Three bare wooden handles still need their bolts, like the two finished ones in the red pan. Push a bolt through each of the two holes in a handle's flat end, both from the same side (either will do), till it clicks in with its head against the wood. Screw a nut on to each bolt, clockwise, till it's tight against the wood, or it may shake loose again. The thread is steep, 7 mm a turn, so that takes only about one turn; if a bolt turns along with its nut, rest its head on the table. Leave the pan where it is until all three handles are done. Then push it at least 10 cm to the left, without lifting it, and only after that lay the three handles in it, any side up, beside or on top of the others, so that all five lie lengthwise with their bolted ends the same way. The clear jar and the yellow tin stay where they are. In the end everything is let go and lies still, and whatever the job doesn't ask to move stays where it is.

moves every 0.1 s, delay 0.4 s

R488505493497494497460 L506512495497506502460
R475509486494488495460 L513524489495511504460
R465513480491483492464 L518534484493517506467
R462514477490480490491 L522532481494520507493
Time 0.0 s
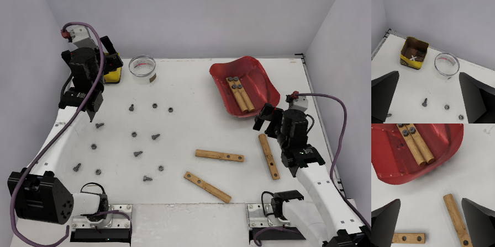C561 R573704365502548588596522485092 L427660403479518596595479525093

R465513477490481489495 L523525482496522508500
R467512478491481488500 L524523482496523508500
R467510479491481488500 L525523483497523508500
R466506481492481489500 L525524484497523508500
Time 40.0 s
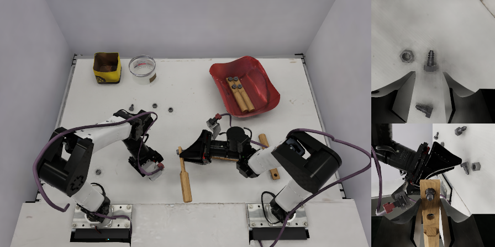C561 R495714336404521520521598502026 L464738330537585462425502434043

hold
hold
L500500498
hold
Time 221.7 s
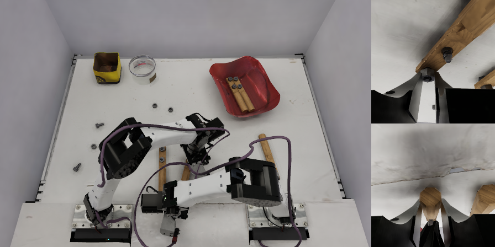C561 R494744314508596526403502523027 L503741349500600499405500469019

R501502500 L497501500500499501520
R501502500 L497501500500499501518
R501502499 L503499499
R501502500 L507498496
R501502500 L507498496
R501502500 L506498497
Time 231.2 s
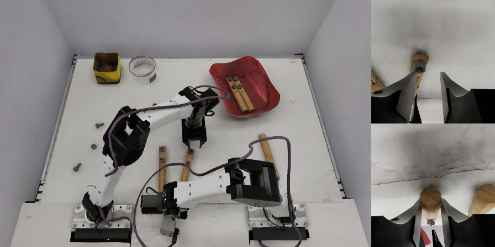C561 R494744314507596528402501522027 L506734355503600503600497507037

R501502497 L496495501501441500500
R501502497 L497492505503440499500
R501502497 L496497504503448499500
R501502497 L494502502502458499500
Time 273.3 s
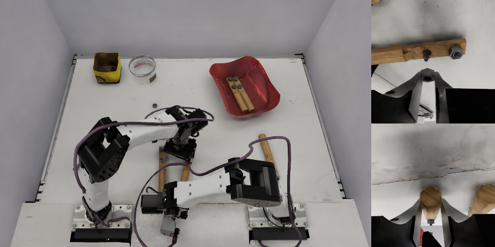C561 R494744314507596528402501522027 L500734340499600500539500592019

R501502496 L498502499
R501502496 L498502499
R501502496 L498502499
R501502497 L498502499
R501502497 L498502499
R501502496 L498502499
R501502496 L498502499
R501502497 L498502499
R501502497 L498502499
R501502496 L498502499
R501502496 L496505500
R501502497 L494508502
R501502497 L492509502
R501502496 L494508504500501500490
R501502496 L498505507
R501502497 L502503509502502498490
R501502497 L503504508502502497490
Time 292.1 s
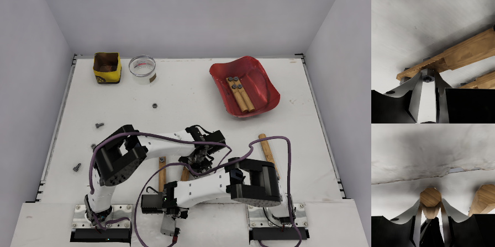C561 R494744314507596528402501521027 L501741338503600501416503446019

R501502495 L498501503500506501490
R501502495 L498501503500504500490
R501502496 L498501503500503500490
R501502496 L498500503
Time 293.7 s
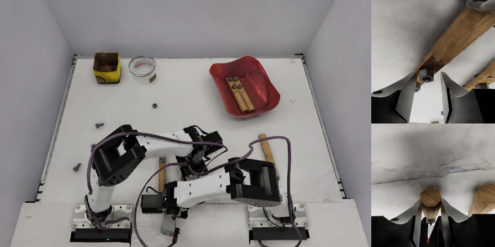C561 R494744314507596528402501521027 L500742339499600499405499468038

R501502496 L500472500500491500500
R501501496 L501478500500484499500
R501502495 L500486500501463499500
R501501495 L499489500501445499500
R501501496 L501491501501431499500
R501502496 L499496500500424499500
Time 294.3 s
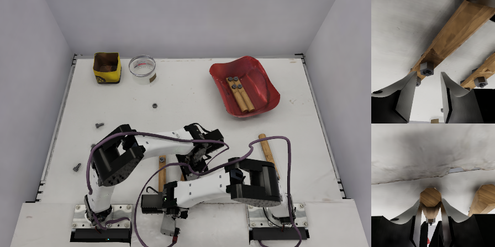C561 R494744314507596528402501521027 L500739339498600499406498465038

R501502496 L496499497499421500500
R501502495 L496498496499420501500
R501502496 L500496496499419500500
R501502496 L502496496500419500500
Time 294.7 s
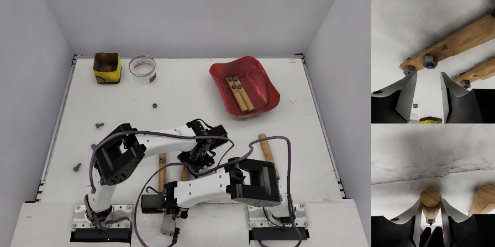C561 R494744314507596528402501521027 L501737340500600500435500424038

R501502496 L502496495500418500500
R501502495 L503497495500418500500
R501502495 L504497496500419500500
R501502496 L506497497500419499500
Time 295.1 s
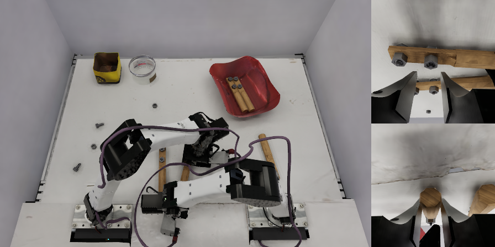C561 R494744314507596528402501521027 L499737341499600500503500400038

R501502496 L507497498501419499500
R501502496 L506498497501419499500
R501501496 L506497497501419499500
R501502496 L508494499502419498500
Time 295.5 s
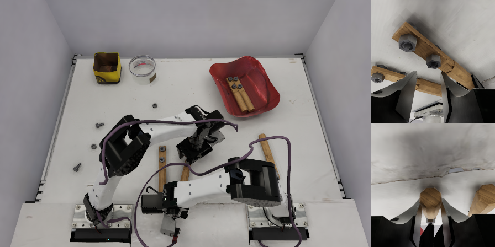C561 R494744314507596528402501521027 L498737341498600500570501428038

R501502496 L510492504504418498500
R501502495 L511492506505418498500
R501502495 L510492508506418499500
R501501496 L508493510506417499500
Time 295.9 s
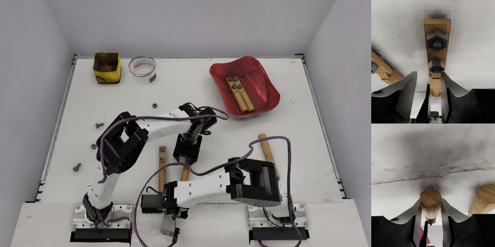C561 R494744314507596528402501521027 L496739338496600496600504493038

R501502496 L506495510505430499500
R501502496 L503497510505443499500
R501502495 L502500509504463500500
R501502496 L501503508504477500500
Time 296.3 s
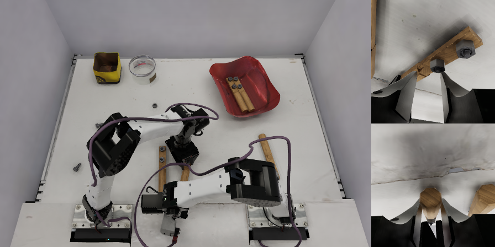C561 R494744314507596528402501521027 L498739337497600495579505561038

R501502496 L500506506504487501500
R501501496 L500505505503492501500
R501502496 L502503505503495500500
R501502495 L504502506503496500500
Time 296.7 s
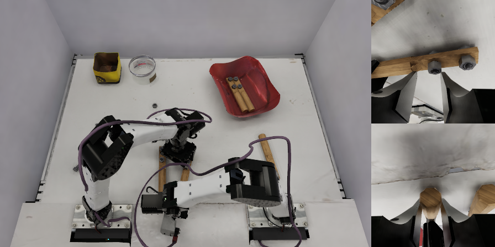C561 R494744314507596528402501521027 L498739338499600496546504589038

R501502496 L503502505503497500500
R501501496 L502502504502497501500
R501501496 L501502503502497501500
R501502495 L501502503502497501500
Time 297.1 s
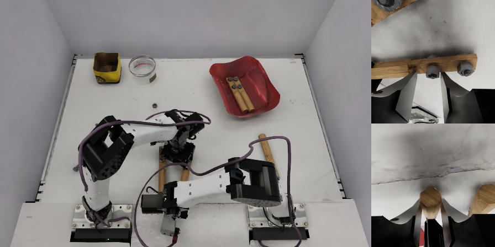C561 R494744314507596528402501521027 L498740339499600497542503591038

R501502496 L501502503502498501500
R501502496 L501502503502498501500
R501502496 L500502502
R501501495 L500502501
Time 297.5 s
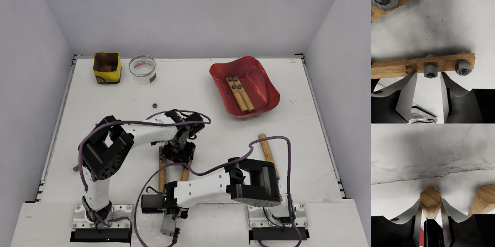C561 R494744314507596528402501521027 L499740339500600498542502591038

R501502495
R501502496
R501501496
R501502496
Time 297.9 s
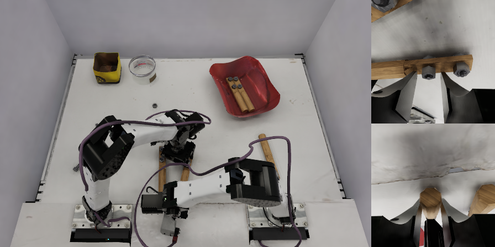C561 R494744314507596528402501521027 L498741340499600499540501592038

R501502496
R501501496 L500501499499500500462
R501501496 L500500499499500500462
R501502495 L500500499499500500476
R501502496 L500500499500500500482
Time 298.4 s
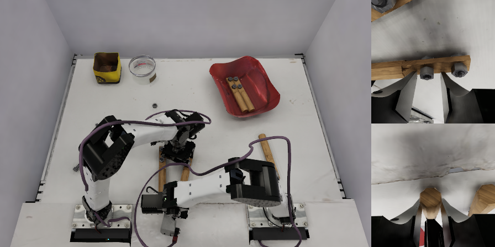C561 R494744314507596528402501521027 L499741340499600500539501592038

R501502496 L500500499500500500482
R501501496 L500500499500500500482
R501501495 L497505498500508500490
R501502495 L495511496500516500490
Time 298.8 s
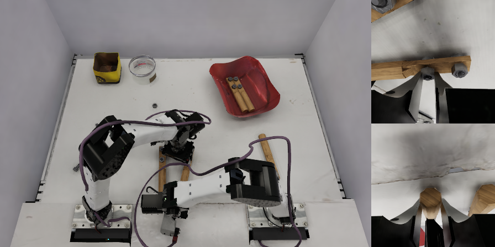C561 R494744314507596528402501521027 L498741340499600500539501592019

R501502496 L495511497500538500490
R501502496 L496511496499556501490
R501501496 L496511496499571502490
R501502496 L496511496499579503490
R501502496 L496511496499582503490
R501502496 L495510496499584503490
R501501495 L494511496500585503490
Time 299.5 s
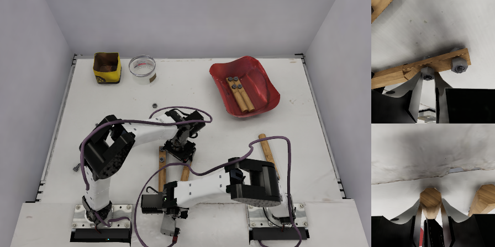C561 R494744314507596528402501522027 L499741341500600501571499570019

R501502495 L494511496500585503490
R501502496 L494510496500582503490
R501502496 L493510496500579504490
R501501496 L493511496499571505490
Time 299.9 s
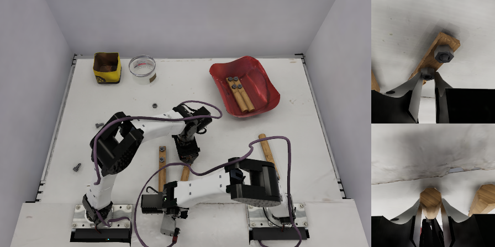C561 R494744314507596528402501522027 L500741341502600501600498505019

R501502496 L492511496499565505490
R501502496 L492511497499559506490
R501501496 L492511497499557505490
R501502496 L492511497498555506490
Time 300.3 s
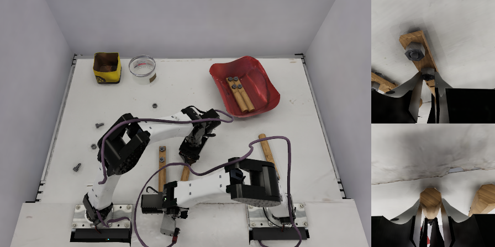C561 R494744314507596528402501522027 L501741341504600502579498439019

R501502496 L492511497498555505490
R501501496 L492511497498554505490
R501501495 L492511497499554505490
R501502495 L491511497499554504490
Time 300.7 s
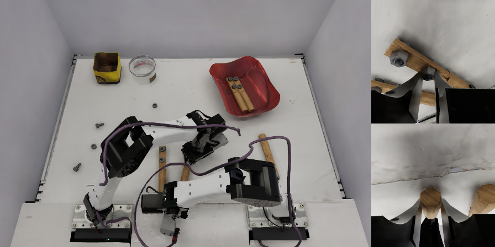C561 R494744314507596528402501522027 L502741340504600502539501408019

R501501496 L491511497499554504490
R501502496 L500500500500500500490
R501502496 L500500500500500500490
R501502496 L500500500500495500490
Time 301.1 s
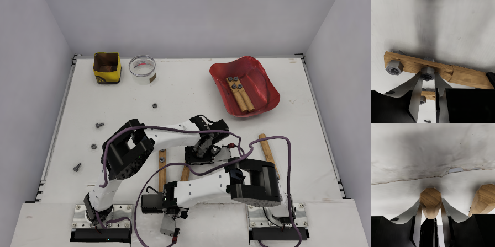C561 R494744314507596528402501522027 L502741339503600501495501400019

R501501496
R501501496
R501502496 L500500500500499500516
R501501496 L500500500500499500516
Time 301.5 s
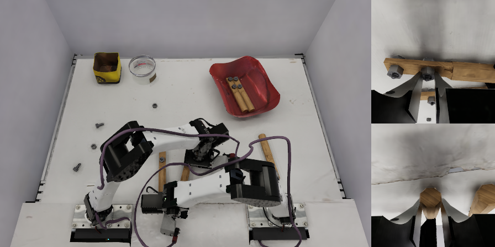C561 R494744314507596528402501522027 L502741339503600502483503402019

R501501496 L500500500500499500515
R501502496
R501501496
R501501495
R501502495
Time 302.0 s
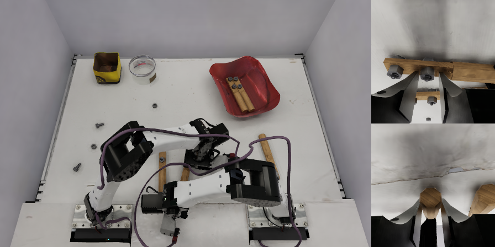C561 R494744314507596528402501522027 L501742339503600502483503401034

R501502496 L501485500
R501501496 L501470500
R501501496 L493461504500499498509
R501502496 L488454509501498495509
R501502496 L476462514502496492506
R501502496 L466470518502494489500
R504489497 L460484518502494488500
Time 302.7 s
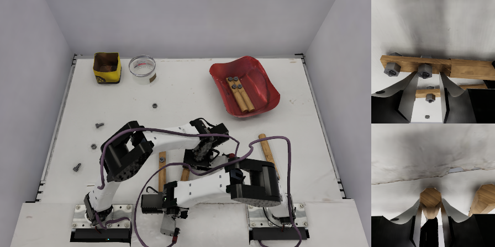C561 R494744314507596528402501522027 L500739339500600501484501401036

R507476498498501500490 L462493519502494487500
R520476502498504500490 L470495521503495485500
R532476507498508500490 L474494524504496483500
R541477512499511501490 L475493525505497482500
